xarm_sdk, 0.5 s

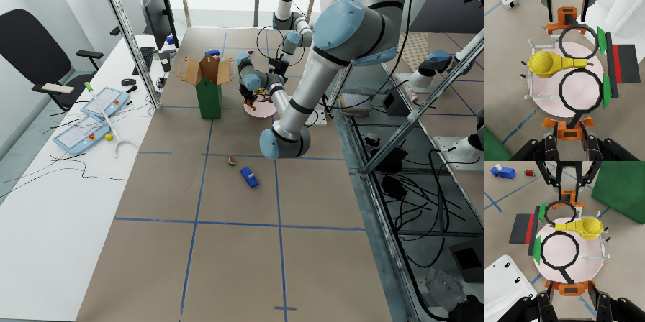R 208 -80 125, 29 28 -91, 69 -72 0, 62. L 362 72 124, -15 -14 -98, -69 72 0, 39. Camera 388 1115 996, 1 -56 -83, -100 -3 1
right.set_servo_cartesian([208.3, -80.0, 125.3, 180.0, -23.8, 43.8])
right.set_gripper_position(599)
left.set_servo_cartesian([362.4, 72.0, 123.6, -179.9, -11.8, -136.4])
left.set_gripper_position(374)

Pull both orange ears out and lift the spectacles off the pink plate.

right.set_servo_cartesian([210.3, -80.2, 126.3, 180.0, -23.8, 43.8])
right.set_gripper_position(593)
left.set_servo_cartesian([361.1, 69.9, 126.0, -179.7, -11.9, -136.5])
left.set_gripper_position(0)
